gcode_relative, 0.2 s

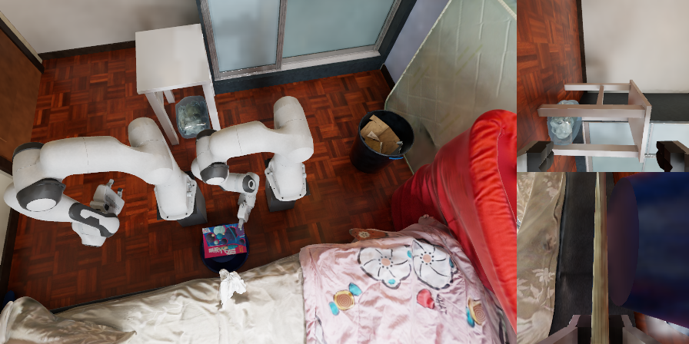R -159 -4 -269, -91 39 -16, 15 -6 -99, 10. L 85 547 -70, 95 -31 -5, 5 -2 100, 77. Camera -542 -30 1188, 42 -7 -90, -18 -98 0

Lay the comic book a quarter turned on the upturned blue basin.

T1 G91 G1 X0.2 Y-0.3 Z-0.2 A-0.2 B0.0 C-0.1 S0.0
T2 G91 G1 X0.0 Y0.0 Z0.0 A0.0 B0.0 C0.0 S77.9
